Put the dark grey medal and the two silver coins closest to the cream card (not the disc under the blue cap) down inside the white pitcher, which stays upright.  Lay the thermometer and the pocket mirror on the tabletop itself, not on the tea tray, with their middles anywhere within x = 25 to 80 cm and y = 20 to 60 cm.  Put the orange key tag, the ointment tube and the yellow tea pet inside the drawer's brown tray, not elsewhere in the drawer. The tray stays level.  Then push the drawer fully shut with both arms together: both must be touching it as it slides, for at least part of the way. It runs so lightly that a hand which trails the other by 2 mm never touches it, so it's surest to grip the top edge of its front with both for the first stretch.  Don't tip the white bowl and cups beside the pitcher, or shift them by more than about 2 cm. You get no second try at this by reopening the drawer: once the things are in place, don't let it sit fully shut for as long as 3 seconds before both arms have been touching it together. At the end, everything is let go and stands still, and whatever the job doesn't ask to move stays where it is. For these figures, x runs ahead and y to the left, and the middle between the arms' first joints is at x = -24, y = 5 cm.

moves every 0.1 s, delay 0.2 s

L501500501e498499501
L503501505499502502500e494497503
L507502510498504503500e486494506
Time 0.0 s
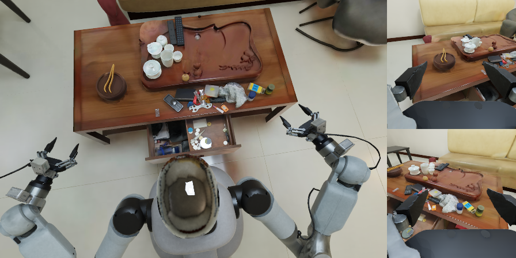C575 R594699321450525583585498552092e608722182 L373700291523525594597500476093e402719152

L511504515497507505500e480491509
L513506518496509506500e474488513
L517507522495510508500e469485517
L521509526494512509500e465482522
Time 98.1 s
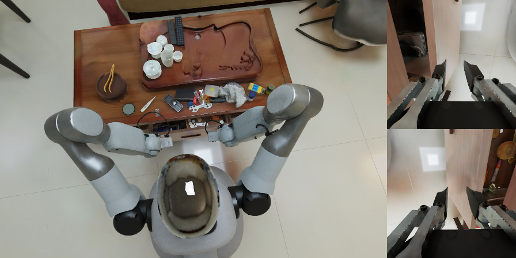C575 R534793319496595531487469594030e572638304 L449793308497595530513530406029e412640287

R501528493510500502500e486553530 L500527495511500502500
R500528494510499501500 L500527496511500502500e494563522
R501528496511500501500 L500527498511500502500e490568516
R499526500510500501500 L500525502510500501500
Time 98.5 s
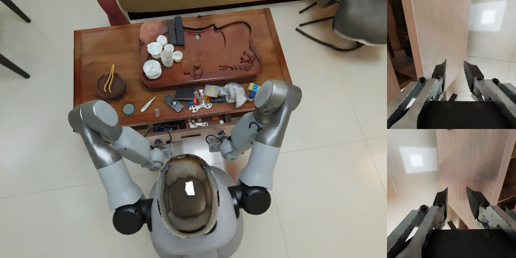C575 R535803319493588548488452587030e569658316 L450803308494588547512547413029e414660299

R498524504508499501500 L499523506509500501500
R495513513505499501500 L497514513506500501500
R495506517 L496506517e490506497
R493500525 L496500526e487493494
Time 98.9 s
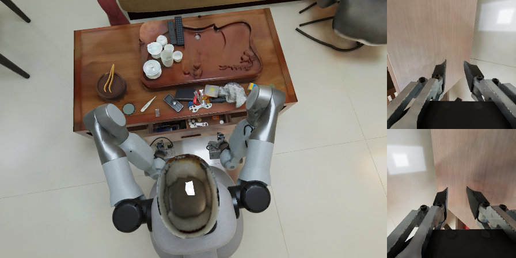C575 R535812320492580559489441580030e567677322 L449812309493581559511559420029e413680304

R492499531 L495499531
R492497538 L495497540
R491496544503499500500 L493496546503499500500
R491496541 L494495542503499500500
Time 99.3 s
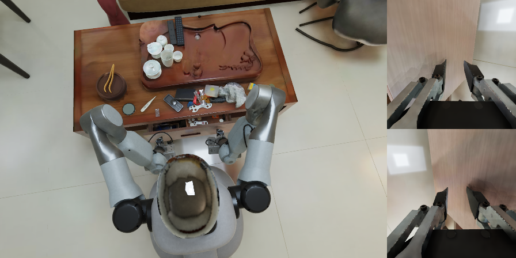C575 R534814328493581558489442581030e566675322 L448814316493581558510558419029e410679303

R492496535e502491498 L495495537
R493497525e505495498 L496497527
R496497517 L497497519
R497498512 L498498514
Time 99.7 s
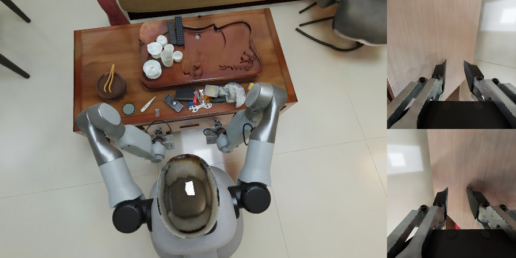C575 R532814341492580559488440579030e565670321 L446814330492581559511559420029e410674302

R498499511 L499498512
R498498508 L499497510
R498498506 L499497508
R498498503 L500498505
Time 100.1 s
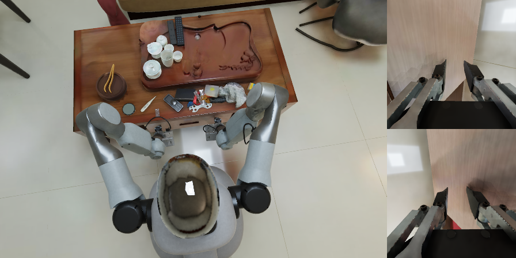C575 R531814345493580559488440579030e566670321 L446814333492581559511559420029e411673302

R498498503 L500497505
R498498503 L500497505
R498498503 L500498505
R498498503 L500498505
R498498503 L500498505
R498499503 L500498504
R498499503 L500498504
R498499503 L500498504
R498499502 L500498504
R498499502 L500498504
R498499502 L500498504
R498499502 L500498504
R498499502 L500498504
R498499502 L500498504
R498499502 L500498504
R498499502 L500498504
R500496495 L501495497
R501492487 L502491489
R503488473 L503487475
R508488460 L505487462
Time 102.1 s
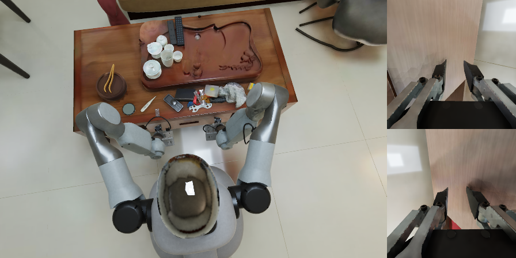C575 R531812345492579561488439578030e566669320 L446812334492580560511561421029e410672302

R509493461496501500500 L505492463
R508497471497501500500 L504495473
R506500484 L501498485
R506504487497501499500e496499501 L501501491
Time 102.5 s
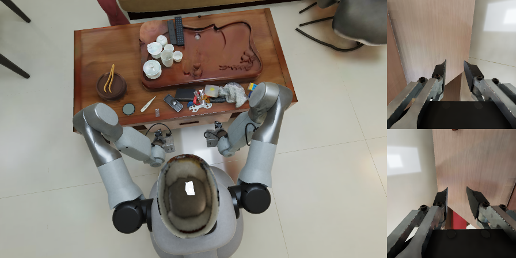C575 R531807336491578562489438577030e568667320 L447807325492579561511562422029e409671301

R506505490497501499500e496499501 L500502494
R503504491 L500502494
R503503491 L500502494
R503503491 L500502494
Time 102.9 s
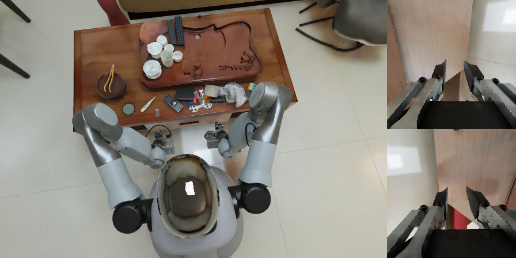C575 R532806335491578562490438578030e568667320 L448806323492579561511561422029e409671301

R503503494 L500502495
R502502497 L500501496
R501501498 L500501497
R501501498
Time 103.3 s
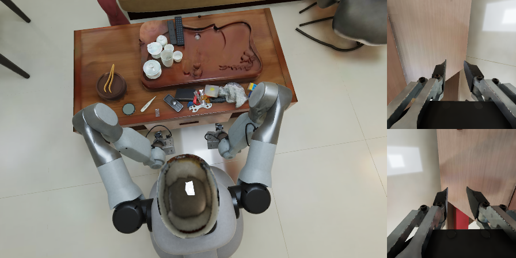C575 R532807333492579560489439579030e568667320 L448807322492579560511561421029e409671301

hold
hold
hold
hold
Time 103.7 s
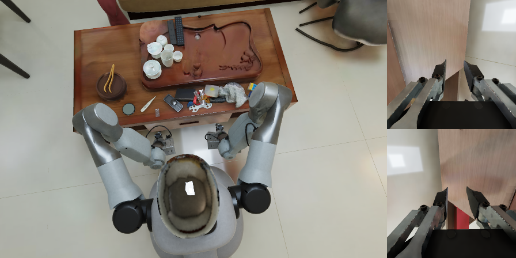C575 R533807333492580560489439579030e568667320 L448807322492580560511560421029e409671301

hold
hold
hold
hold
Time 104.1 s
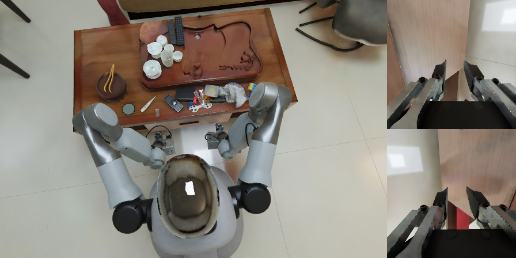C575 R533807333492580560489439579030e568667320 L448807322492580560511560421029e409671301

hold
hold
hold
hold
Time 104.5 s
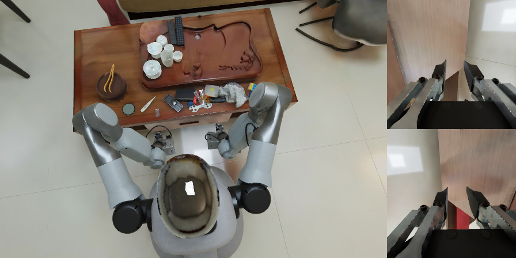C575 R533807333492580560489439579030e568667320 L448807322492580560511560421029e409671301

hold
hold
hold
hold
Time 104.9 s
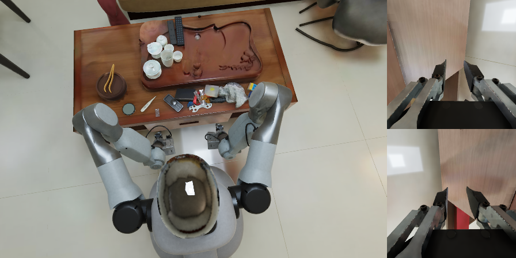C575 R533807333492580560489439579030e568667320 L448807322492580560511560421029e409671301

done
